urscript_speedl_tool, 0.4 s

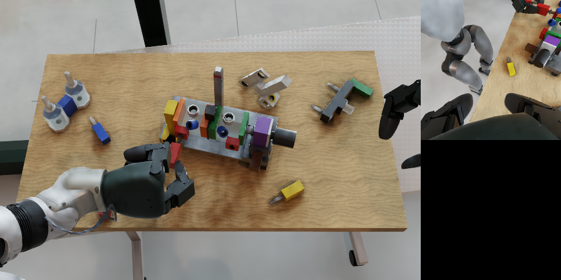R 225 555 275, -59 74 -33, -35 13 93, 40, tips -28 53 125, -26 99 122, -53 37 50. L -78 646 299, 37 53 76, 90 1 -44, 13, tips 16 71 117, 19 91 115, 49 35 46. Camera 803, -3 89 46, 100 3 0

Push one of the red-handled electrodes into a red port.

speedl(in_tool([0.000, 0.000, 0.000, 0.00, 0.00, 0.00]), a=5) # right
rq_move(135) # right
set_thumb([0.000, 0.000, 0.000]) # right
set_index([0.000, 0.000, 0.000]) # right
set_middle([0.000, 0.000, 0.000]) # right
speedl(in_tool([0.004, -0.001, 0.008, 0.00, 0.00, 0.00]), a=5) # left
rq_move(255) # left
set_thumb([0.000, 0.000, 0.000]) # left
set_index([0.000, 0.000, 0.000]) # left
set_middle([0.000, 0.000, 0.000]) # left
